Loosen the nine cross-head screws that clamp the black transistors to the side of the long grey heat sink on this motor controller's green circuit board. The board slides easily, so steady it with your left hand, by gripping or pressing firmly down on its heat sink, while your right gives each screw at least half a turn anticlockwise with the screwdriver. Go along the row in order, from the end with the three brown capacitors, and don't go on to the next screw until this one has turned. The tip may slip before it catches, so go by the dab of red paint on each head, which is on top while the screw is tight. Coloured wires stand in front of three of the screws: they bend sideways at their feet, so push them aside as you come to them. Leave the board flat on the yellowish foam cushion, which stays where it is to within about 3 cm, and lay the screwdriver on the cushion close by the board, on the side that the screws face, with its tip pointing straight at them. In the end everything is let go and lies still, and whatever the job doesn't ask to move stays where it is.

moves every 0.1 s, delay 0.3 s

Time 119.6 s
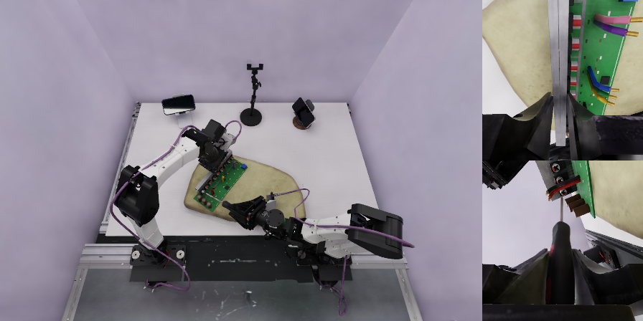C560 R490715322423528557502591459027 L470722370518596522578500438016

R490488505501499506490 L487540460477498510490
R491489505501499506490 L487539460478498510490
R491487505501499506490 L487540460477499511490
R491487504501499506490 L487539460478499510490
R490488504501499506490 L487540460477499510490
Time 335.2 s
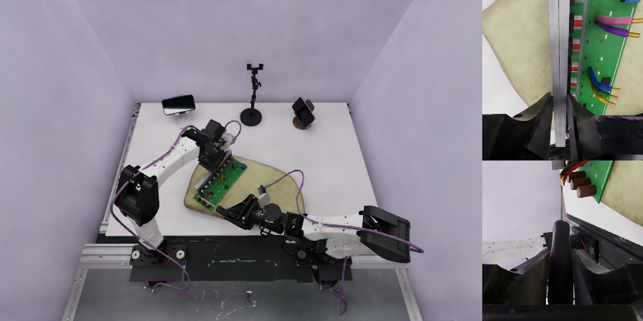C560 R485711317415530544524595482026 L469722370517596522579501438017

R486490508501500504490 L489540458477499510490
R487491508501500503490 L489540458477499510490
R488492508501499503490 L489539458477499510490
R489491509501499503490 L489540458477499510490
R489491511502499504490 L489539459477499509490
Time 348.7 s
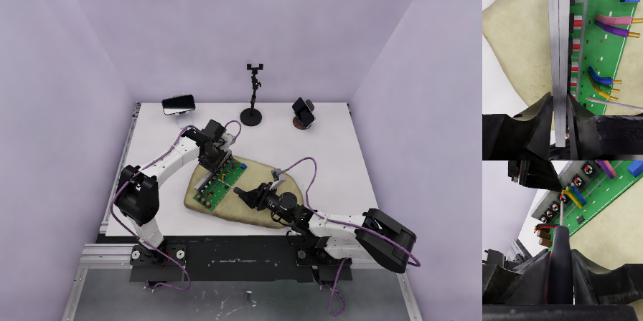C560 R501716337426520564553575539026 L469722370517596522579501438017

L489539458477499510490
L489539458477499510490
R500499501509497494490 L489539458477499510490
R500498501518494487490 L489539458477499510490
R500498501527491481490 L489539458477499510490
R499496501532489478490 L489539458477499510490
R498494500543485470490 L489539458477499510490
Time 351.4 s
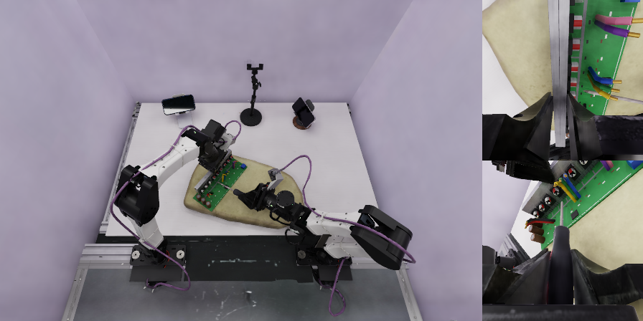C560 R501720338425525561556573539026 L469722370517596522579501438017

R491485509502500504490 L489539458477499510490
R491484509503500504490 L489539458477499510490
R491484509503500505490 L489539458477499510490
R491486509502500504490 L489539458477499510490
R491487509502500504490 L489539458477499510490
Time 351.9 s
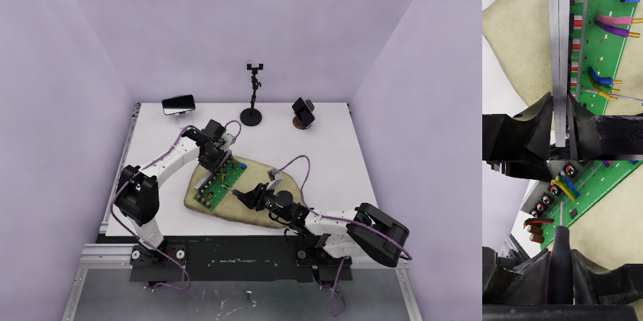C560 R500721338425526561556574538026 L469722370517596522579501438017

R491486509502500504490 L489539458477499510490
R491485509503500504490 L489539458477499510490
R491485509503500504490 L489539458477499510490
R491485509503500504490 L489539458477499510490
R491485509503500504490 L488539458477499510490
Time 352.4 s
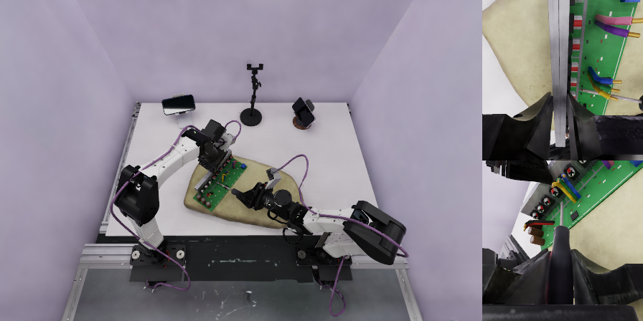C560 R499721339425526561556574537026 L469722370517596522579501438017

R491485509502500504490 L488539458477499510490
R491485509502500504490 L488539458477499510490
R490486509503500504490 L489539458477499510490
R491487509503500504490 L489539458477499510490
R491488509502500504490 L489539458477499510490
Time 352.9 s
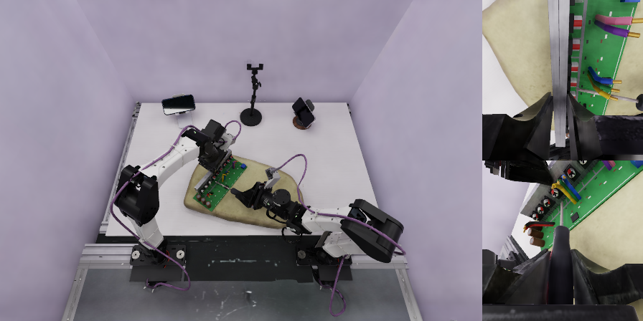C560 R498721340425525561556574538026 L469722370517596522579501438017

R490486510502500504490 L489539458477499510490
R489485510503500504490 L488540458477499510490
R490485509503500504490 L488540458477499510490
R492486508503500504490 L489539458477499510490
R494485508503500504490 L489539459477499510490
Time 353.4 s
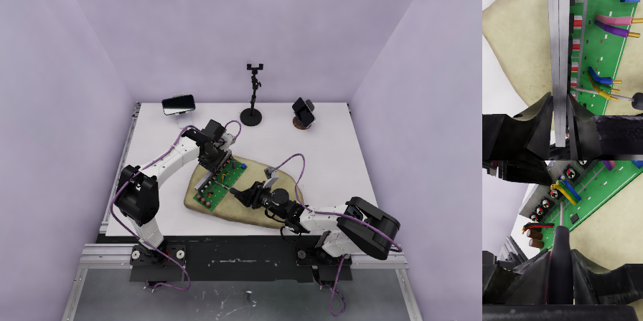C560 R497722340425526561556574537026 L469722370517596522579501438017

R494485508503500504490 L489539459477499510490
R494486507502500504490 L489539458477499510490
R494487506502500503490 L488539457477499510490
R495487505502500504490 L488539458477499510490
R496487505502500504490 L489539458477499510490
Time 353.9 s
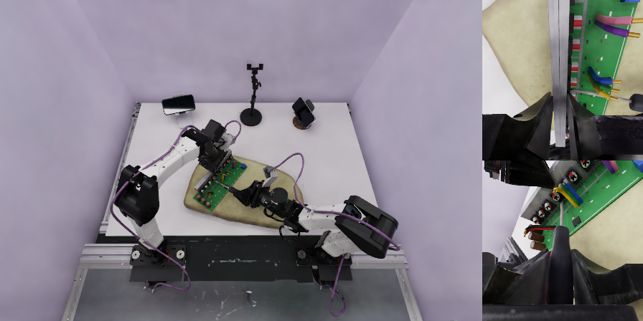C560 R496721341425525561555574538026 L469722370517596522579501438017

R496487504503500504490 L489539458477499510490
R496487504503500504490 L489539458477499510490
R496488504503500504490 L488539458477499510490
R497488503503500504490 L489539458477499510490
R497488503503500504490 L489539458477499510490
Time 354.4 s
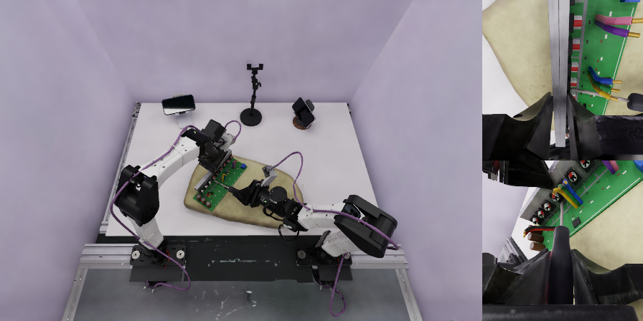C560 R496721341425526561556574537026 L469722370517596522579501438017

R497489501503500503490 L489539458477499510490
R497490501503500503490 L488539458477499510490
R500490499503500503490 L488539458477499510490
R502490497502500503490 L489539458477499510490
R502491497502499503490 L489539458477499510490
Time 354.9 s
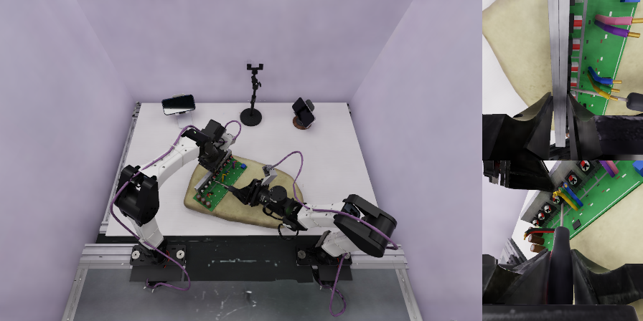C560 R496721342425525561556574537026 L469722370517596522579501438017

R504489495503499503490 L489539458477499510490
R500500500500500500490 L489539458477499510490
R500500500 L489539458477499510490
L489539458477499510490
L489539458477499510490
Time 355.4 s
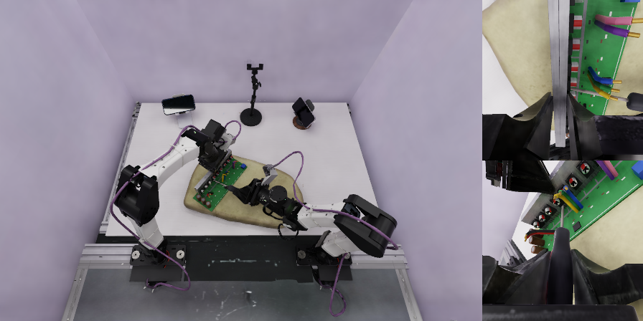C560 R496720343425524562556574538026 L469722370517596522579501438017

R502502498500499501490 L489539458477499510490
R505502497501498502490 L488539458477499510490
R506503496501498503490 L488539458477499510490
R507501495502497502490 L488539458477499510490
R507500491503497501490 L489539458477499510490
R507499488504496500490 L489539458477499510490
R500500500500500500490 L489539458477499510490
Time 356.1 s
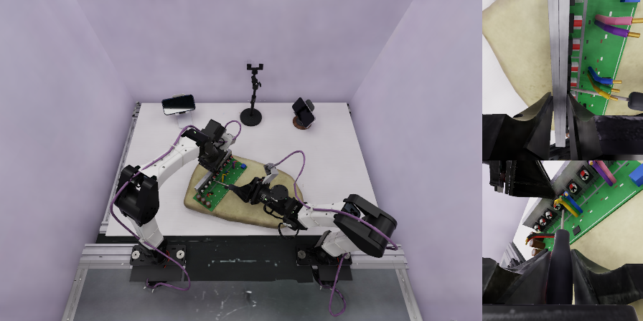C560 R496719345426522563554575538026 L469722370517596522579501438017

R500500500500500500490 L489539458477499510490
L489539458477499510490
R499501498 L489539458477499510490
R499502498 L488539458477499510490
R502501498498498499490 L489539458477499510490
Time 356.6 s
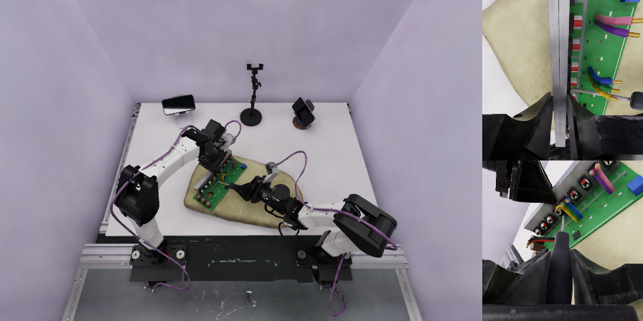C560 R497718346426520564554574540025 L469722370517596522579501438017

R505500498497496499490 L489539458477499510490
R506499498497495498490 L489539458477499510490
R505497494498495498490 L488539458477499510490
R504497490500495497490 L488539458477499510490
R504497489501495497490 L489540458477499510490
